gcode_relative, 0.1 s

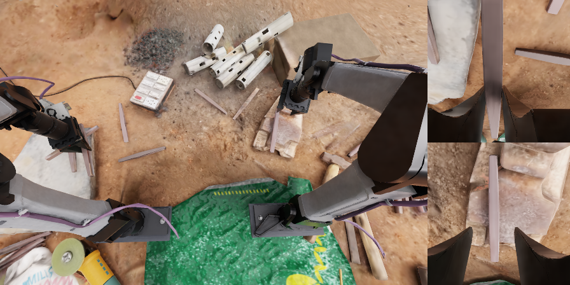R 380 -299 157, 37 -11 -92, -28 -96 0, 51. L 244 449 146, 10 7 -99, 44 -90 -2, 19. Camera 51 -1 676, 36 -2 -93, -3 -100 1

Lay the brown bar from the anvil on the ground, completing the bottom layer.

T1 G91 G1 X0.0 Y0.0 Z0.0 A0.0 B0.0 C0.0 S49.8
T2 G91 G1 X5.2 Y-28.2 Z-0.4 A0.1 B-0.2 C-2.7 S0.0
